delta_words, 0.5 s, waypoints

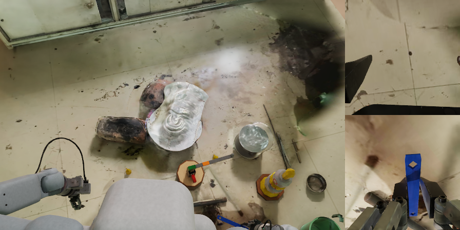R 347 1418 125, -36 91 21, -41 5 -91, 18. L -387 1342 255, 17 98 3, 12 1 -99, 101. Camera 1476, 1 89 45, 100 -2 0

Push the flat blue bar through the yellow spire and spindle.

R right 92 up 107 near 17 tipaway 26 cw 6 tipright 17 close 18 L right 1 ccw 1 close 1
